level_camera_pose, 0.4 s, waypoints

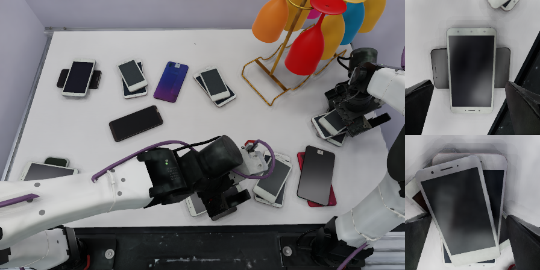R 425 671 370, 45 88 14, 32 -1 -95, 90. L 42 612 155, 52 83 22, 38 1 -93, 90. Camera 704, 1 91 42, 100 -1 0
R606668342545588514532499405090 L510653289552583522538501407090

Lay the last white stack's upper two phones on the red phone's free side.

R606669342545588514532499405090 L509650288554582521537500407090
